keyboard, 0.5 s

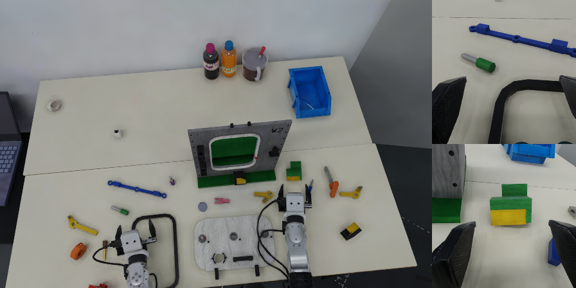R 224 981 326, 11 23 97, 98 -19 -7, 66. L -265 977 210, -24 33 91, 97 5 24, 83. Camera 1017, -2 90 44, 100 2 0

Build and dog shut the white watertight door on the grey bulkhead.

R> d4 f5 w23 q1 l1 x1
